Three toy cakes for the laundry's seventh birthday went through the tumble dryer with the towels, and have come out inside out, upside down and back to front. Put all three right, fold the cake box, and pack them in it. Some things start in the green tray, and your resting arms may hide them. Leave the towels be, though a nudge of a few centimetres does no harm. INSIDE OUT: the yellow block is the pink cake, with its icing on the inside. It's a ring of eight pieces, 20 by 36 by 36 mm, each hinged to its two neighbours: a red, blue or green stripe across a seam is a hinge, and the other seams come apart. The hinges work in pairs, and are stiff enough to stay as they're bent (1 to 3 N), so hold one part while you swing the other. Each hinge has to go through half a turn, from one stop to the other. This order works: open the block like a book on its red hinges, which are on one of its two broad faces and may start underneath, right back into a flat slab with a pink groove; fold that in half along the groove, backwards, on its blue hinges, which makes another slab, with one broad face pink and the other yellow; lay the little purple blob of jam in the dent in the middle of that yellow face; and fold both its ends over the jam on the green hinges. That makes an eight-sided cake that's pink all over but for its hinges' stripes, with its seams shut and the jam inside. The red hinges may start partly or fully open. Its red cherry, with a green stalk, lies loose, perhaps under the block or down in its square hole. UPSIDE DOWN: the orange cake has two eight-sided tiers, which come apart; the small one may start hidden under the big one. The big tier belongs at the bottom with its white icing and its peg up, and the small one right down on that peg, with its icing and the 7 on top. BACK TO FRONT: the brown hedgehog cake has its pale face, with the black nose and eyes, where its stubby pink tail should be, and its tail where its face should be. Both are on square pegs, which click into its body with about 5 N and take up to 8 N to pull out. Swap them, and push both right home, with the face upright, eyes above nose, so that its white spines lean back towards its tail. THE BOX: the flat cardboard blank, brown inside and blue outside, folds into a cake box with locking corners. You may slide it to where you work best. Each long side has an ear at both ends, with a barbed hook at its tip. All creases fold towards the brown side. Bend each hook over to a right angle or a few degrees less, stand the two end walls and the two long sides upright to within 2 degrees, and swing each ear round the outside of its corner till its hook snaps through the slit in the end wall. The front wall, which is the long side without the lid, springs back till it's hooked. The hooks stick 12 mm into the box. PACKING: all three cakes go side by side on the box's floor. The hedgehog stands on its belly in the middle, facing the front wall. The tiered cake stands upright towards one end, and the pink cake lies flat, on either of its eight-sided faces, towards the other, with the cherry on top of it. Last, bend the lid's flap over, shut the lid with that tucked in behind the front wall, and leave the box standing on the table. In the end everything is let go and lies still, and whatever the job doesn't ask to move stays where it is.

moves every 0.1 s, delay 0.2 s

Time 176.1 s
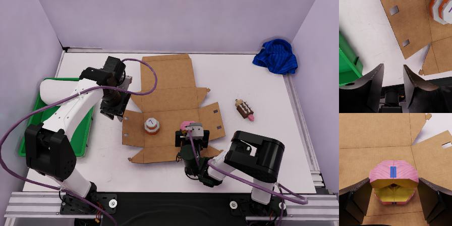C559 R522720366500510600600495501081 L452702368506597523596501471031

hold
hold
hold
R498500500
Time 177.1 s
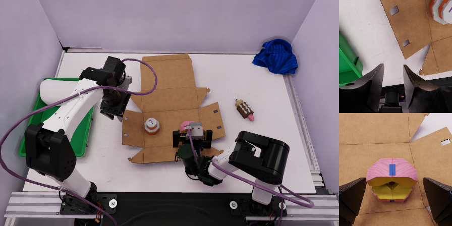C559 R522720366501515599600495500092 L452702368506597523596501471031

R505520496466498496500
R507522493465498495500
R506517492465499497500
R505511491466499499500
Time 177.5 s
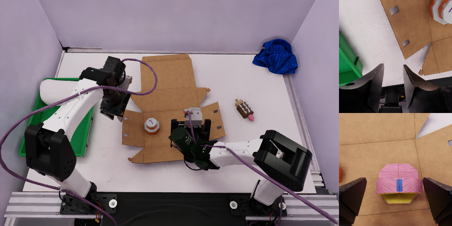C559 R520719369500537593600498501092 L452702368506597523596501471031

R504509491467499500500
R505511489466499499500
R505513488466499498500
R505511488466500498500
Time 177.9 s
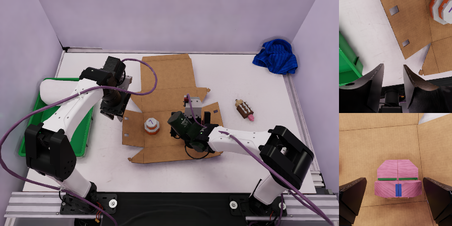C559 R520720370500563577600498502092 L452702368506597523596501471031

R504508487466500499500
R505505487466500500500
R505504486466500500500
R505503485466500500500
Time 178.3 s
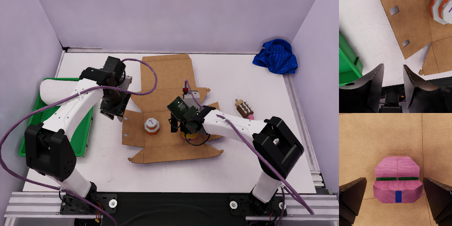C559 R520722371501580560600497502092 L452702368506597523596501471031

R505502484466500500500
R505501484466499499500
R506499483466499499500
R507497482466499499500
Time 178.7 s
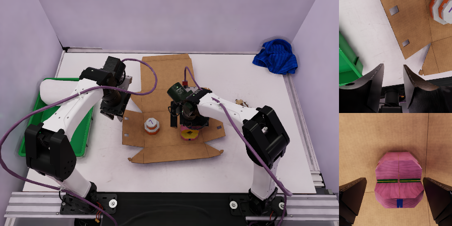C559 R520724372501593536600499501092 L452702368506597523596501471031

R507496481465499500500
R508494480465500500500
R508492480465500499500
R508491479472500499500
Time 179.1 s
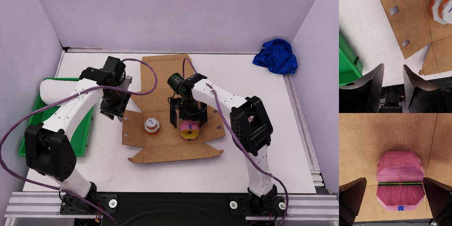C559 R519725373501599510600499502092 L452702368506597523596501471031

R508489478480500499500
R508487477486500500500
R507485482490501500500
R505486487493501501500
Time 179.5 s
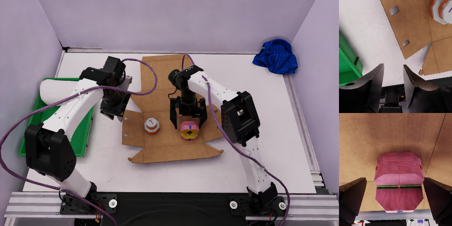C559 R520727372502600491600499503092 L452702368506597523596501471031

R504487489494501501500
R504487491495501501500
R504487491495502501500
R504488491495502501500
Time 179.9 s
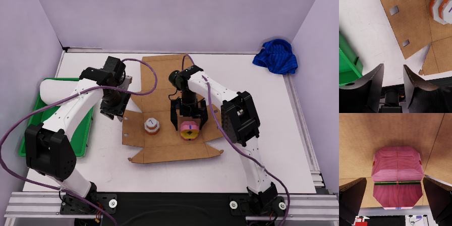C559 R520727371502599488600499503092 L452702368506597523596501471031

R504487491495502501500
R504488491495502501500
R504488491495502501500
R504488491495502501500
R504488491495502501500
R504488491495502501500
R504488492495502501500
R503489494497501501500
R501490497
R499492500
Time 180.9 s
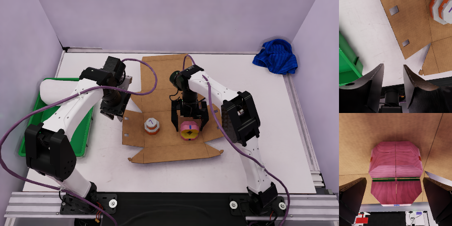C559 R521726369501599484600499502092 L452702368506597523596501471031

R499492500
R499492501
R499492501
R499492501
R499492501
R499492501
R499493501
R499493501
R499493501
R499493501
R499493501
R499493501
R499494501
R499495501
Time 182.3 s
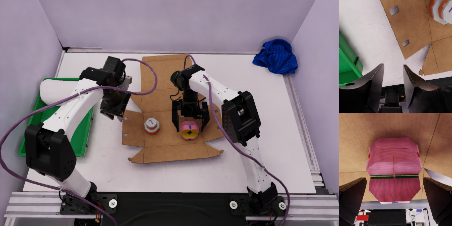C559 R522725368501598483600499502092 L452702368506597523596501471031

hold
hold
R500502500
R500502500
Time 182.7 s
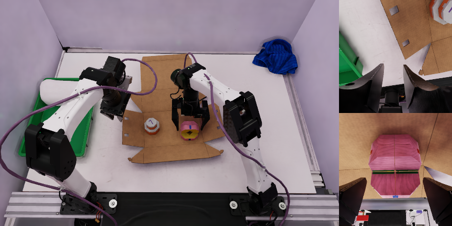C559 R521723368500599484600500502092 L452702368506597523596501471031

R500502500499500499460
R500502500499500499460
R500503500499500499460
R500505499499500499460
